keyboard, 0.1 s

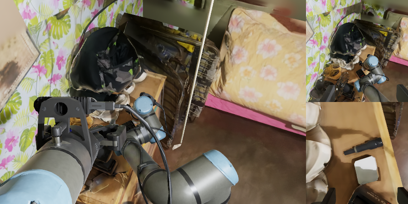R -85 1234 662, -13 94 32, 83 28 -48, 88. L -126 498 253, 0 70 71, 100 0 0, 87. Camera 1313, 0 85 52, 100 0 0

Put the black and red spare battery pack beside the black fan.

R> a2 r1 s8 i2 q5 l1
